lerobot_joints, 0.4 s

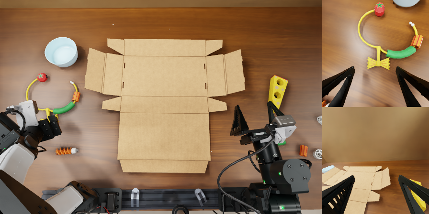R joints 1 0 1 0 -6 6, 242 -223 218, 99 15 0, 15 -98 -11, 93. L joints 46 81 26 -2 14 23, 244 430 49, 55 20 -81, 30 -95 -3, 89. Camera 65 30 788, 30 0 -95, -1 -100 0
{"right_j1.pos": 1.4, "right_j2.pos": 0.3, "right_j3.pos": 1.3, "right_j4.pos": -0.1, "right_j5.pos": -5.9, "right_j6.pos": 5.6, "right_grip.pos": 100, "left_j1.pos": 45.9, "left_j2.pos": 80.8, "left_j3.pos": 26.4, "left_j4.pos": -2.2, "left_j5.pos": 13.7, "left_j6.pos": 23.5, "left_grip.pos": 95}

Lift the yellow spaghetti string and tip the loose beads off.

{"right_j1.pos": 1.4, "right_j2.pos": 0.3, "right_j3.pos": 1.3, "right_j4.pos": -0.1, "right_j5.pos": -5.9, "right_j6.pos": 5.6, "right_grip.pos": 100, "left_j1.pos": 44.3, "left_j2.pos": 87.7, "left_j3.pos": 26.1, "left_j4.pos": 3.9, "left_j5.pos": 13.5, "left_j6.pos": 23.2, "left_grip.pos": 94}
